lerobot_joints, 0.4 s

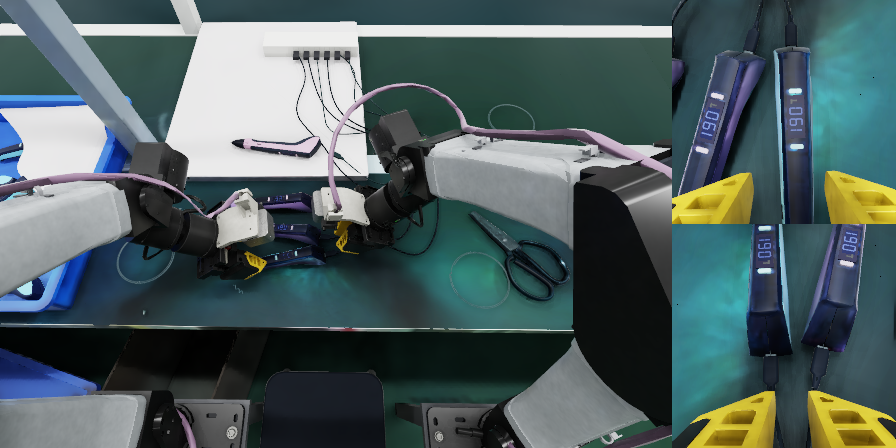R joints 22 106 63 -37 -36 -73, 289 -8 49, -9 60 -80, 99 15 0, 17. L joints 1 89 44 -38 39 78, 257 131 59, 10 -63 -77, -98 -17 1, 37. Camera 53 -3 563, 45 1 -89, 1 -100 0
{"right_j1.pos": 22.1, "right_j2.pos": 106.2, "right_j3.pos": 63.2, "right_j4.pos": -36.5, "right_j5.pos": -36.0, "right_j6.pos": -73.1, "right_grip.pos": 18, "left_j1.pos": 0.6, "left_j2.pos": 88.9, "left_j3.pos": 44.3, "left_j4.pos": -38.5, "left_j5.pos": 39.3, "left_j6.pos": 78.2, "left_grip.pos": 39}

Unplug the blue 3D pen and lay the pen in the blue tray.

{"right_j1.pos": 22.8, "right_j2.pos": 104.7, "right_j3.pos": 61.6, "right_j4.pos": -36.6, "right_j5.pos": -38.4, "right_j6.pos": -72.6, "right_grip.pos": 18, "left_j1.pos": 0.6, "left_j2.pos": 88.9, "left_j3.pos": 44.2, "left_j4.pos": -38.6, "left_j5.pos": 39.3, "left_j6.pos": 78.2, "left_grip.pos": 39}
